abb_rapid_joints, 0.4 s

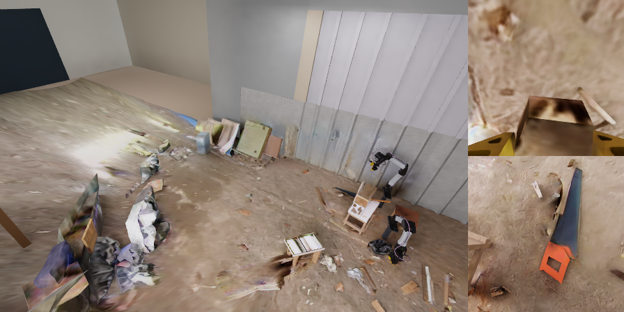R joints -13 78 98 -84 -6 -11, 275 -314 305, 46 -1 -89, -2 -100 0, 94. L joints 91 143 66 -10 -1 -104, -7 624 -186, -2 6 -100, -25 97 6, 38. Camera 1019 2453 2089, 32 -75 -58, -92 -39 0
T_ROB_R: MoveAbsJ [-13.2,77.6,98.1,-83.7,-5.5,-11.1], vmax, fine, tool0;
T_ROB_R: g_MoveTo 94.2;
T_ROB_L: MoveAbsJ [90.8,143.2,66.3,-9.9,-1.4,-103.8], vmax, fine, tool0;
T_ROB_L: g_MoveTo 38.0;

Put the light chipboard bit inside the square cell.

T_ROB_R: g_MoveTo 94.4;
T_ROB_L: MoveAbsJ [90.8,141.3,65.8,-11.8,-0.5,-103.9], vmax, fine, tool0;
T_ROB_L: g_MoveTo 0.0;
